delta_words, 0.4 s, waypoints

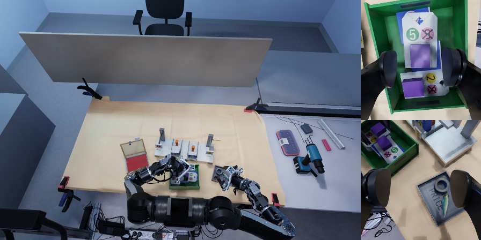R 235 1089 376, -60 52 60, 71 0 70, 75. L 48 1177 402, 51 86 -5, -10 1 -99, 58. Camera 1255, 1 83 55, 100 -1 0

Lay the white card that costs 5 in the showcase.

R right 0 tipaway 0 open 1 L right 6 down 31 away 1 tipleft 1 open 1
